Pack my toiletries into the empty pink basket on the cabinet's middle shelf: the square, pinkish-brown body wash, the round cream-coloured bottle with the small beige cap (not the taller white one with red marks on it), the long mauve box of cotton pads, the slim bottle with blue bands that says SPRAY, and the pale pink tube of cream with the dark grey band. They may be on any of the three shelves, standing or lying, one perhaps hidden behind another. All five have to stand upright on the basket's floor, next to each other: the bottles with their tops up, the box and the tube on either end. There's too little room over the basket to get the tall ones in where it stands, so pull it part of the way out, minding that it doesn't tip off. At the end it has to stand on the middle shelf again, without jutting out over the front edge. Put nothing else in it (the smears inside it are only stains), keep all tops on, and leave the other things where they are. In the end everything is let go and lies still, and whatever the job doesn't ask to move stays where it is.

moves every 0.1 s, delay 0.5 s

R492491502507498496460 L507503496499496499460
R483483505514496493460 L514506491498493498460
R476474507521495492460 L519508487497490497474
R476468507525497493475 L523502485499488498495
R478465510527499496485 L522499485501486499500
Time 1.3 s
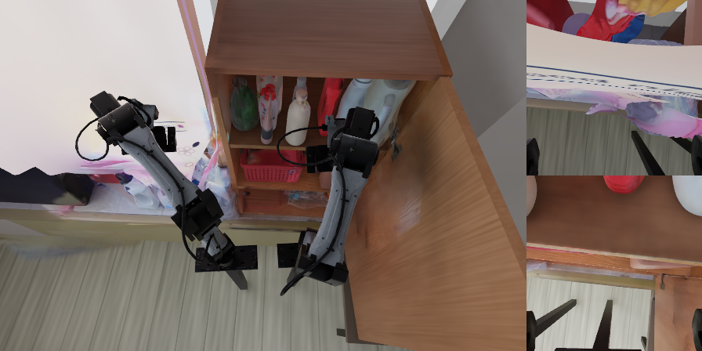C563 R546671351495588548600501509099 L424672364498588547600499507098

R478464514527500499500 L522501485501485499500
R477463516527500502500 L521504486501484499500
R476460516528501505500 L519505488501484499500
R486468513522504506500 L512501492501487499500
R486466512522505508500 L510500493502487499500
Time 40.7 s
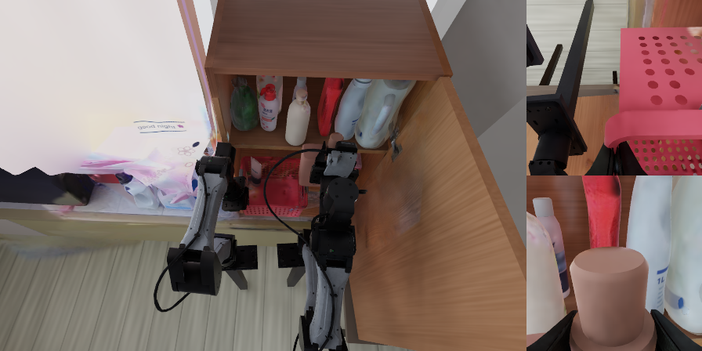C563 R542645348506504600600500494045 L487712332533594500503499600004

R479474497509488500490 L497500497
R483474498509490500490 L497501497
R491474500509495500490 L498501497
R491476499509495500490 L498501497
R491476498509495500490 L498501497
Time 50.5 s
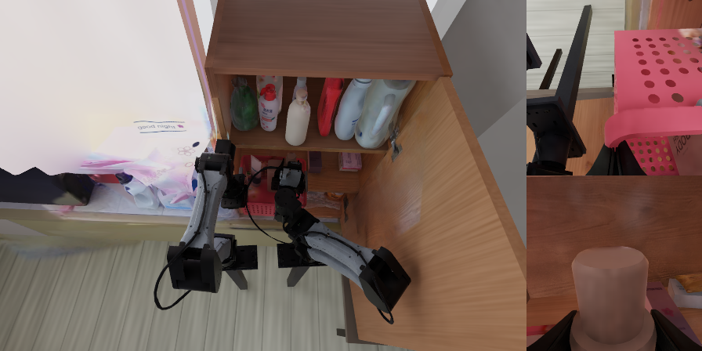C563 R523699366513503599599501487045 L486710333531595501505498600003

R500502500 L500500496
R499502500 L500500496
R500502500 L500500496
R500502500 L500500496
R500502500499500499514 L500500496
R500502500499500499513 L500500496
R500502500499500500510 L500500496
R500507500 L500500496
R500510500498500498500 L500500497
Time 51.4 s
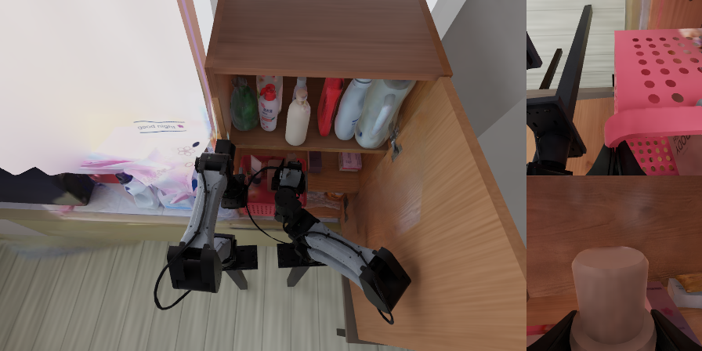C563 R523699366513503599599500487045 L486710333531595501505498600003

R500509500498500498500 L499500497
R498505498495494499500 L499501496
R496501497493488500500 L499502496
R495498491489483502500 L500502495
R493494487485480503500 L500503495
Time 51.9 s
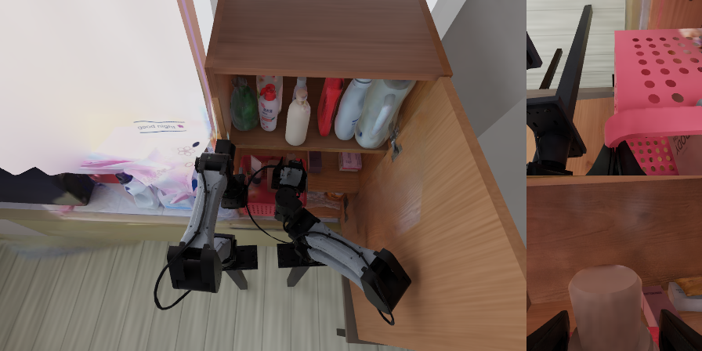C563 R523696366514502599599503486057 L486710333531595501504498600003

R492496479479479503500 L500503495
R494499472474481502500 L499503495
R495495474475485499500 L499503495
R496491478478489497500 L499503495
R497490483482492496500 L499503496
R497487491486495494492 L499502496
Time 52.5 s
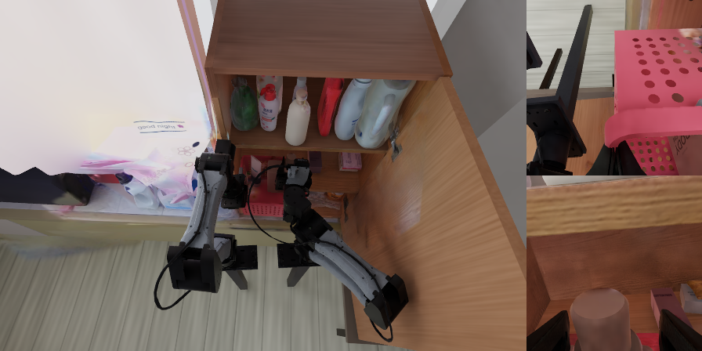C563 R524689363499508600600508500057 L486710333531595501504498600003

R496481495490497494492 L500502497
R496475499493498494492 L500502497
R496469501496500495500 L499502497
R498466503499502495500 L499502497
R500464504500503494500 L499502497
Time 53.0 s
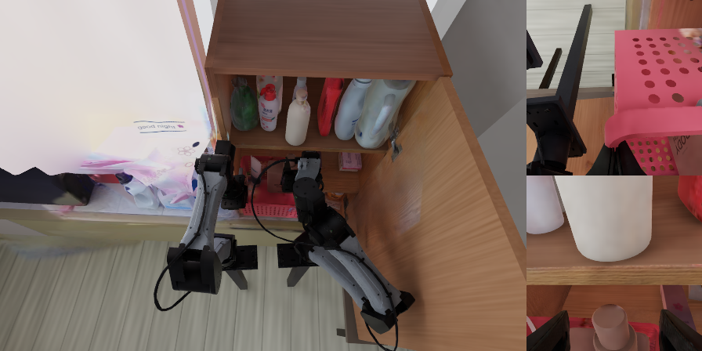C563 R525676355489524597599510509054 L486710333531595501504498600003

R502477503500503495500 L500502497
R503476504501504494500 L500501497
R501473504501504494500 L499501498
R500463506503504493500 L499501498
R500473505502504494500 L499501498
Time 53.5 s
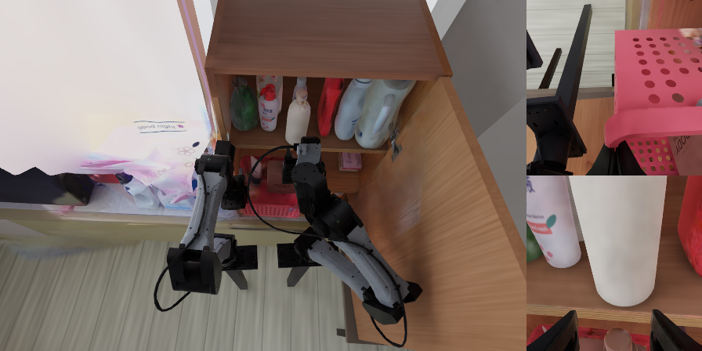C563 R523661356489526596599507509046 L486711333531595501504498600003

R502475504502505493500 L500501498
R502475504502505493500 L500501498
R501470505503505493500 L500501498
R501476504502504494500 L499500498
R500483503501503494500 L499500498
